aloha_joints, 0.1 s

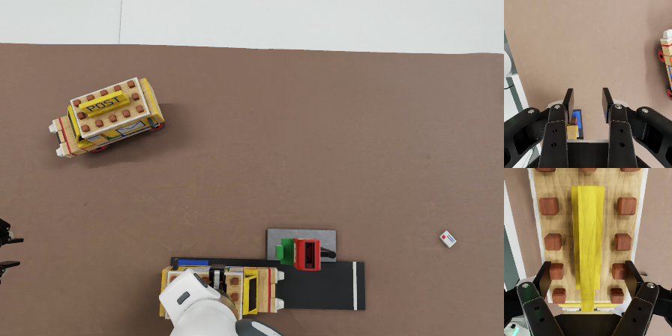R joints -10 3 68 -119 -3 121 -27, 288 62 163, 0 1 -100, 100 -3 0, 78. L joints 4 -32 -5 -132 -3 102 -83, 393 410 292, 1 0 -100, 100 -8 1, 36. Camera 450 10 878, 15 -2 -99, 0 -100 2
[0.065, -0.555, -0.095, -2.311, -0.056, 1.785, -1.442, 0.42, -0.168, 0.049, 1.183, -2.081, -0.057, 2.113, -0.476, 0.89]

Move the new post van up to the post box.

[0.065, -0.555, -0.095, -2.311, -0.056, 1.785, -1.442, 0.42, -0.168, 0.053, 1.181, -2.084, -0.063, 2.107, -0.474, 0.44]
